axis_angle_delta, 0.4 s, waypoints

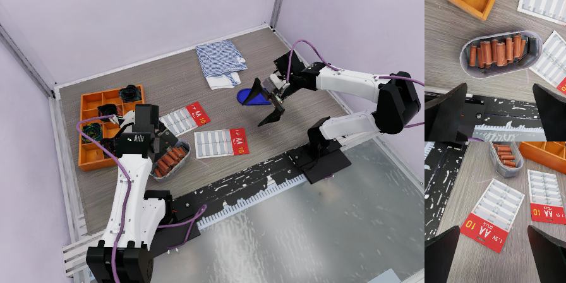R 165 -104 164, -7 95 -29, 97 14 21, 90. L 159 245 158, 54 -3 -84, 31 -92 23, 89. Camera -265 248 873, 47 -21 -86, -42 -91 0

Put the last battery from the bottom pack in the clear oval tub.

right position: 0.2 0.0 0.3; rotation: 0.41 -0.88 -0.25 1.2; gripper: 9.0
left position: -0.7 0.4 1.1; rotation: -0.08 -0.84 0.54 1.2; gripper: 9.0
